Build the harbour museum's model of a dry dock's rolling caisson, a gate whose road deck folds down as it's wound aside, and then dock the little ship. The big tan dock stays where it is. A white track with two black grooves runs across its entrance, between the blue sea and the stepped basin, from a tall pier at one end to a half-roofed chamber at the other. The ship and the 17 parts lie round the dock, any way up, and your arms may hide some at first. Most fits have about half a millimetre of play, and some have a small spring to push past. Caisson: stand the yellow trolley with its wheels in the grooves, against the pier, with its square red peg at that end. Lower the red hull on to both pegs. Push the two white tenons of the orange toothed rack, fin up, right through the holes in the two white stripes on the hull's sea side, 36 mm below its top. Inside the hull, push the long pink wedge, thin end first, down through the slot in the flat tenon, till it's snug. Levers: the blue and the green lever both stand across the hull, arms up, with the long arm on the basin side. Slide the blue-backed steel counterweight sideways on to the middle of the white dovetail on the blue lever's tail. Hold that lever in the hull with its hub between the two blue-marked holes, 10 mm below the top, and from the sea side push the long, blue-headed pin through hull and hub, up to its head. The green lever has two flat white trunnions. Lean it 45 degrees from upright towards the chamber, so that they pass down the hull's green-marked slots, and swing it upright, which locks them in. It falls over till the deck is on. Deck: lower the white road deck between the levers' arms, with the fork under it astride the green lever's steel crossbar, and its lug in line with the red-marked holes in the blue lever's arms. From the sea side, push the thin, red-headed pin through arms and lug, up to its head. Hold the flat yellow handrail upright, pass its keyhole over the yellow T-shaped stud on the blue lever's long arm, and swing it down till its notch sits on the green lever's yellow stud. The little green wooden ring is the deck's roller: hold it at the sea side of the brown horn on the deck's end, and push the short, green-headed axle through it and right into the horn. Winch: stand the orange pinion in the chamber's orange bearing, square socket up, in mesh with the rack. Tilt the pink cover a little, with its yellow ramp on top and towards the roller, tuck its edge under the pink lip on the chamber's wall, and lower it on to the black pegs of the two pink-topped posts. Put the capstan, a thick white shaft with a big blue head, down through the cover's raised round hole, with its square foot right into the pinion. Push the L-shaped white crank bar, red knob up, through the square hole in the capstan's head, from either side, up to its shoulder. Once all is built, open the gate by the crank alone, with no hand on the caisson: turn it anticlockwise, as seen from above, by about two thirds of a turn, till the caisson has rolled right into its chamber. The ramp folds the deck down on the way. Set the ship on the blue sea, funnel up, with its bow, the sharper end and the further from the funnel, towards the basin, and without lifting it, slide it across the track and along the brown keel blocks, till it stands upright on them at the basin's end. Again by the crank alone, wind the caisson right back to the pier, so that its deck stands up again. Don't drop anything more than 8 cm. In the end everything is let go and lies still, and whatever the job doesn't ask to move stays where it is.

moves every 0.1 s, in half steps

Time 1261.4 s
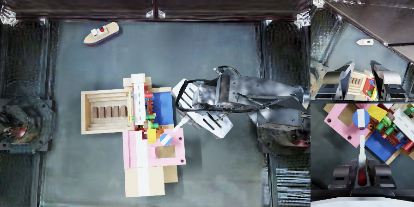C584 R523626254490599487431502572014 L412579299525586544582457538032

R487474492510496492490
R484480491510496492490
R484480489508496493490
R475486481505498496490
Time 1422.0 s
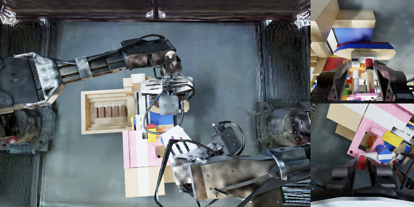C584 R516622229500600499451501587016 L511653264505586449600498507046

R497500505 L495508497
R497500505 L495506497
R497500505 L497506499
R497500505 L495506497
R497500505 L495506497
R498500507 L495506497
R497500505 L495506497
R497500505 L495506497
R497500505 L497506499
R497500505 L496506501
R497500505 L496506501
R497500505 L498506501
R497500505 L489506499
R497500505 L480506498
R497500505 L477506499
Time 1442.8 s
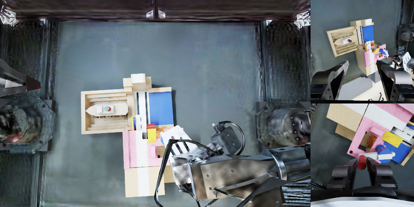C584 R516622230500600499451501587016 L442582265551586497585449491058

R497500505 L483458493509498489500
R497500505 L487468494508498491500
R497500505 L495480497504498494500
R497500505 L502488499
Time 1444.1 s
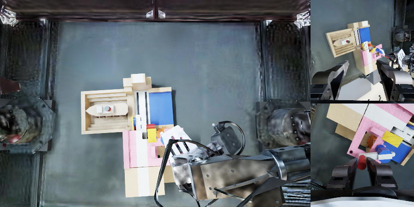C584 R516622230500600499451501587016 L439577264555583501583445489058

R497500505 L507498502
R497500505 L507498502
R491500499 L507498502
R485500492 L507500502
R475500489 L507500502
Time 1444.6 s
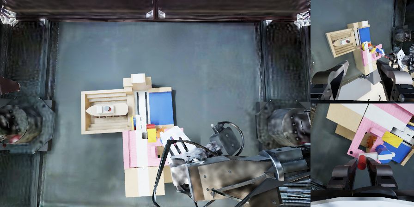C584 R515622229501600499451501587016 L439577264555583501583445489058

R471500489 L507498502
R467500490 L507500502
R467500490 L507500502
R466500494 L507500502
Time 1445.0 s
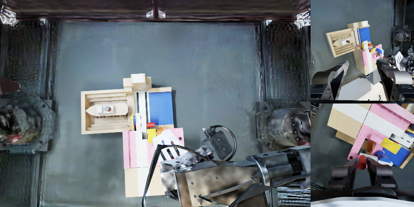C584 R511622227501600499451501587016 L439577264555583501583445489058

R465500497 L507498502
R466500501 L507500502
R465500503 L507498502
R466500507 L505500503
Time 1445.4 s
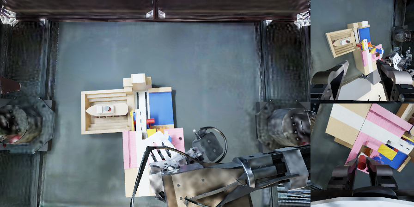C584 R506622227501600500451501587016 L439577264555583501583445489058

R468498511 L505500503
R469500515 L505500503
R470498517 L505500503
R471498520 L504500501
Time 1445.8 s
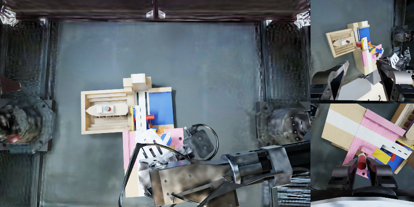C584 R502622228501600500451501587016 L439577264555583501583445489058

R473498522 L505500503
R474498523 L504500501
R477500527 L504500501
R480498528
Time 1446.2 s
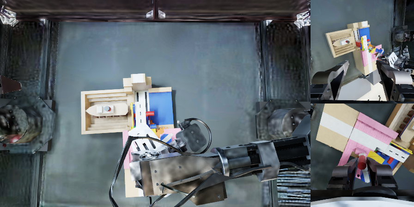C584 R499622232501600499451501587016 L439577264555583501583445489058

R482500529
R486500532
R487500532
R491498535
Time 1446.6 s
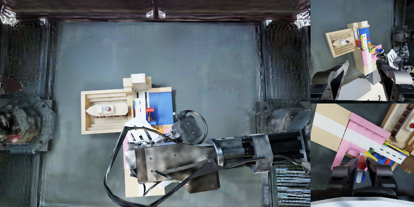C584 R497622236500600499451501587016 L440577264555583501583445490058

R492500534
R496500533
R498500532
R503500527
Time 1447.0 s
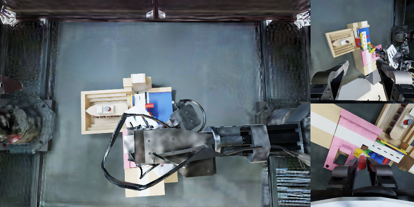C584 R496622241500600499452501587016 L440577264555583501583445490058

R506500523
R510500522
R513498521
R515500520
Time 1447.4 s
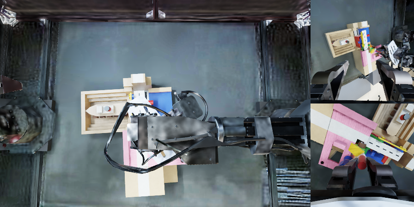C584 R498622246500600499452501588016 L440577264555583501583445490058

R516500518
R518500515
R519500513
R521500512
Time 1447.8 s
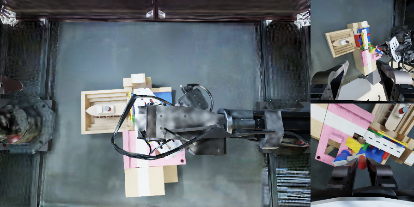C584 R501622250500600499452501588016 L440577264555583501583445490058

R522500509
R516498503
R515500499
R515500499
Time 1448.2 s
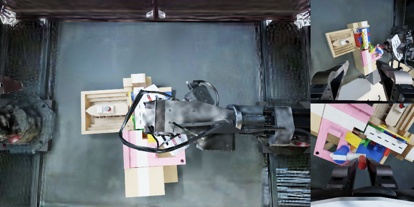C584 R504622251500600499452501588016 L440577264555583501583445490058

R516500499
R516500499
R516500497
R518500496
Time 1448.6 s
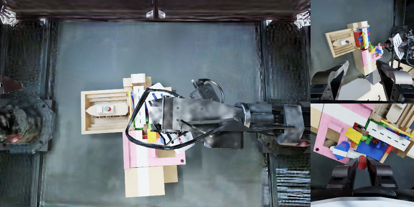C584 R507622252500600499452501588016 L440577264555583501583445490058

R513500494
R506500494
R502500493
R500500494
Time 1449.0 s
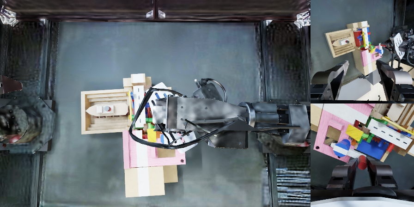C584 R508622252500600499452501588016 L440577264555583501583445490058

R500500494
R500500494
R500500494
R500498494
R499498492
R500498494
R500498494
R500498494
R500498494
R500498494
R508500493
R518500492
R524500490
R525500487
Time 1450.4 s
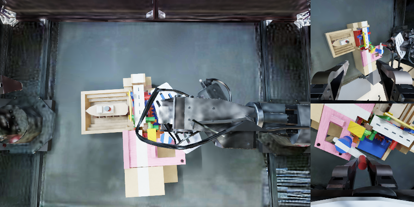C584 R510622252500600500452500588016 L440577264555583501583445490058

R516500490
R513500487
R515498487
R516498484
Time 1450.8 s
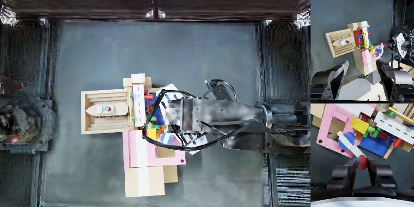C584 R513622252500600499452501588016 L440577264555583501583445490058

R513500483
R513498481
R515498480
R509498482
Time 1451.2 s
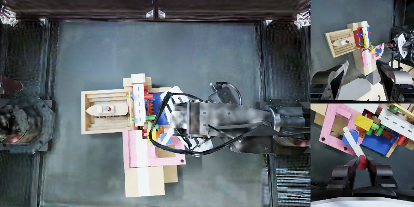C584 R516622250500600500452501588016 L440577264555583501583445490058

R504498486
R502498487
R500498487
R501498489
R501498489
R501498489
R501498489
R498498488
R501498489
R499500490
R499498490
R499498490
R501500489
R499498490
R499498490
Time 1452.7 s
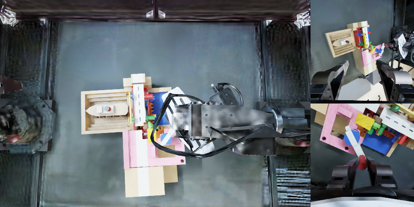C584 R516623250500600500452500588016 L440577264555583501583445490058

R501498489
R504498486
R505500484
R504500482
R503500484
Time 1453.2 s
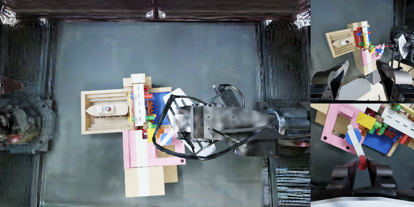C584 R517623249500600500452500588016 L440577264555583501583445490058

R501498485
R500498487
R498498488
R500500487
R500500487
R498498488
R498498488
R500500487
R500500487
R498498488
R498498488
R498498488
R498498488
R498498488
R499500490
R499498492
R499498492
R499498492
R499498492
R499498492
R499498492
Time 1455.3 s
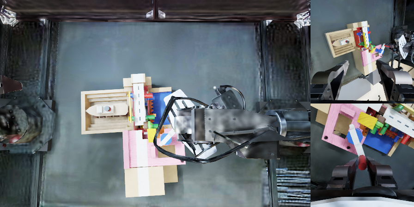C584 R517623249500600500452500588016 L440577264555583501583445490058

R500500494
R499500492
R498500494
R499498496
R499498496
R499500496
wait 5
R499500496
R502500493
R503500491
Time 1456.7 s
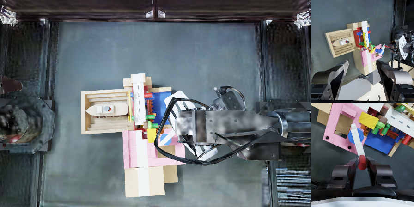C584 R518622248500600500452500588016 L440577264555583501583445490058

R505500490
R504500488
R503500489
R503500491
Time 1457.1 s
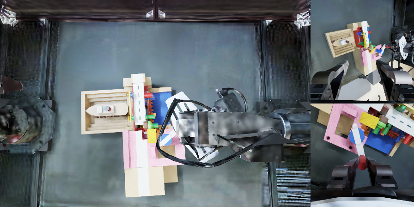C584 R518622248500600500452500588016 L440577264555583501583445490058

R503500491
R503502491
R503500491
R501500491
R503500491
R503500491
R503500491
R503500491
R503500491
R503500491
R503500491
R503500491
R503500491
R503500491
R503500491
R504500488
R506500485
R507502483
R506500485
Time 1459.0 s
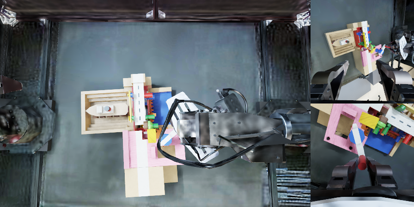C584 R518622247499600500453499588016 L440577264555583501583445490058

R505500484
R505500484
R506500485
R505500484
R505500484
R506500485
R505500484
R505500484
R505500484
R506500485
R505502484
R505500484
R505500484
R505500484
R503500489
R501502489
R499502492
R498500494
R498500494
R498502494
R498502494
R497502492
R498502494
R497502492
R498500494
R498500494
R497502492
R498500494
R497500492
R497500492
R498500494
R499500496499498498525
R500500500500500500525
R500500500500500500519
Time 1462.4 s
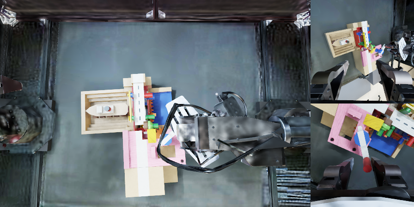C584 R518623245500600499452501588038 L440577264555583501583445490058

R500498513
R500496519
R501496521
R501496521
R500496519
R500494519
R501494521
R501494521
R498494520
R501494521
R498494520
R501494521
R501494521
R498494520
R500480519
R499466522
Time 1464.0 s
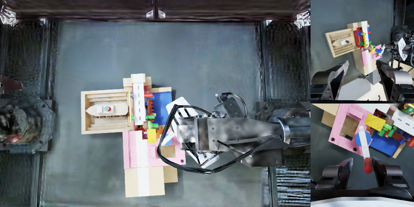C584 R519623245500600498451501587040 L440577264555583501583445490058

R498452520
R496444518503504503500
R496446520504504505500
R496450518504504505500
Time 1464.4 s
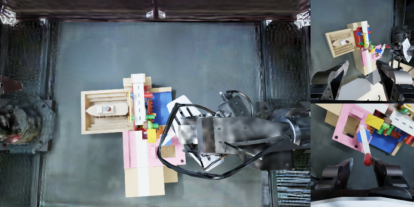C584 R519617244501600498451502587040 L440577264555583501583445490058

R496462520504504505500
R494472521504504505500
R494480521504504505500
R496482518504504505500
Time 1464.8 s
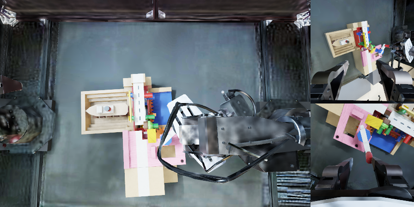C584 R519615244501600498451502587040 L440577264555583501583445490058

R494482521504504505500
R494482521504504505500
R494482519504504505500
R494482521504504505500
R494482521504504505500
R494482521504504505500
R494482521504504505500
R496482518504504505500
R497486516
R499490515
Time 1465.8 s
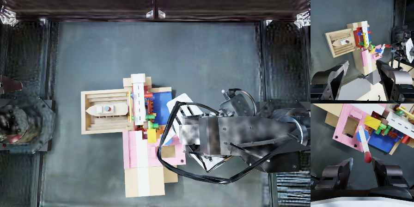C584 R519614245500600499451501587040 L440577264555583501583445490058

R500490513
R500490513
R500490513
R499492511
R500490513
R500490513
R500490513
R499492511
R500490513
R499492511
R499492509
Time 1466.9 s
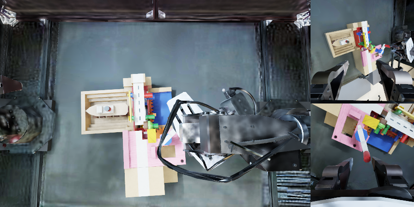C584 R518614246500600500452500588040 L440577264555583501583445490058

R498492507
R498494507
R500494506
R500494506
R500494506
R501494508
R500494506
R500496506
R500496506
R500496506
R499496504
R499496504
R499496504
R499496504
R499498504
R483494506501500508460
R467488509499500517460
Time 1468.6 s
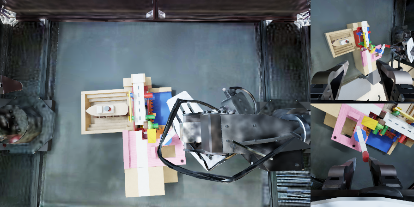C584 R517613246497600500452499588016 L440577264555583501583445490058

R445480512499500528475
R430474513499500534495
R421468516500500538500
R419464517501500540500
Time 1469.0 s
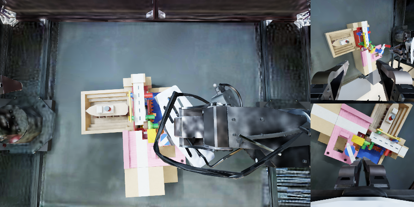C584 R506607248476597499454490588000 L440577264555583501583445490058

R441478513499500528500
R441480513499500528500
R429476515501500534500
R445482512501500527500
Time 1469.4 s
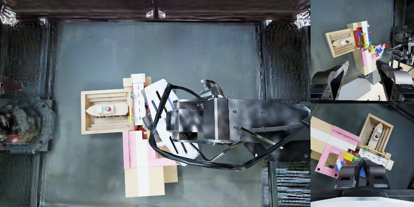C584 R497603249460592499457483589000 L440577264555583501583445490058

R442488517501500529500
R431490521501500535500
R424504524503502539500
R424520525503504539500
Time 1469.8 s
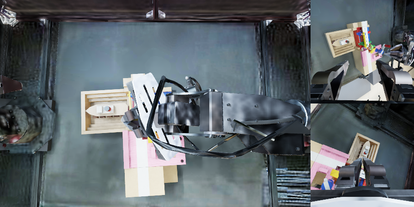C584 R484599252438579500464472589000 L440577264555583501583445490058

R433536527505502539500
R440540529505504540500
R449538530505504540500
R457534529505504540500
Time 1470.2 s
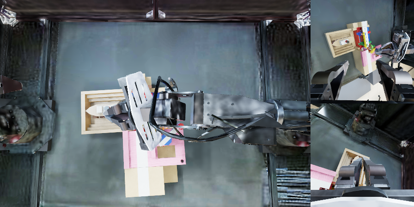C584 R473602256420560502475462589000 L440577264555583501583445490058

R464518531507506540500
R470506531507506540500
R475484527508506542500
R477472525508506542500
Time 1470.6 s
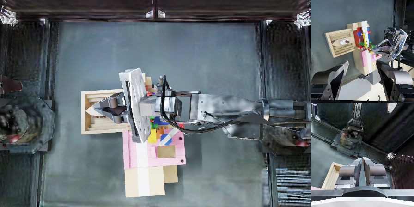C584 R468599260407537507489454588000 L440577264555583501583445490058

R483460525507506540500
R487454525509506539500
R507486546510510530500
R526516565511514521500
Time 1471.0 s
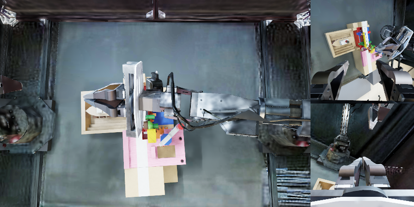C584 R466592263402516511501450587000 L440577264555583501583445490058

R529530560511512513500
R535538554510512505500
R539548546509510497500
R542556545508510493500
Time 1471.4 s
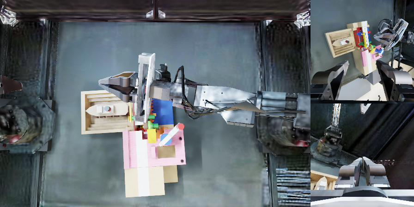C584 R472601274403513519509446584000 L440577264555583501583445490058

R548556547508510493500
R551558544508510493500
R550558542508510493500
R553558539508510491500
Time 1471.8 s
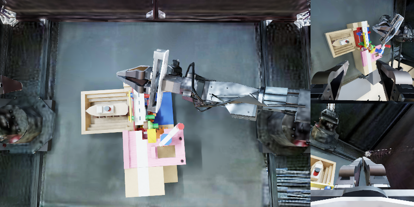C584 R479610280404516524511444582000 L440577264555583501583445490058

R557560538508510491500
R557558538506510492500
R559562531505508490500
R559564525504508488500
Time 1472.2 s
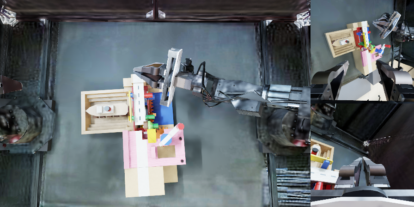C584 R488620286407521530513442580000 L440577264555583501583445490058

R558564521504506488500
R557566513502506487500
R555572507501506485500
R553574501499504484500
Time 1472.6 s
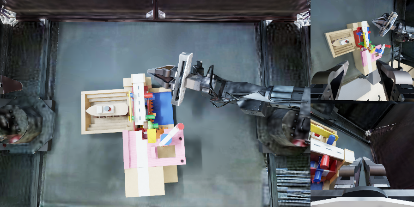C584 R498632288410529533511441580000 L440577264555583501583445490058

R547576489496502482500
R544582481494502481500
R537578477494500481500
R532582468493498479500
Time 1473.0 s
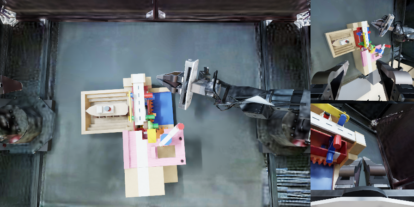C584 R504642286414538534507443582000 L440577264555583501583445490058

R528580463491496480500
R523566467492496482500
R516558467492496484500
R514554468493496485500
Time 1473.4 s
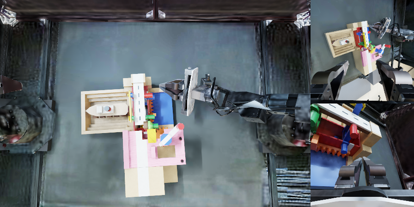C584 R506650281416546530501447585000 L440577264555583501583445490058

R513550468494496487500
R511542475496496489500
R506532481497496492500
R502526482498496494500
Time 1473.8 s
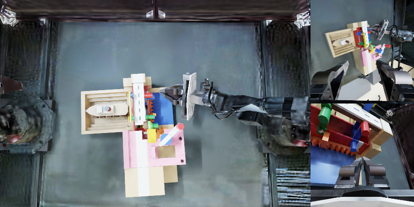C584 R506653278417549528499449586000 L440577264555583501583445490058

R498522482497496497500
R496518480
R496514487
R492510488499496498500
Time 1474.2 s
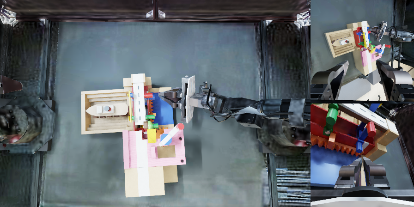C584 R506655275417550526497451587000 L440577264555583501583445490058

R490508489
R493510492
R498510494
R499510496
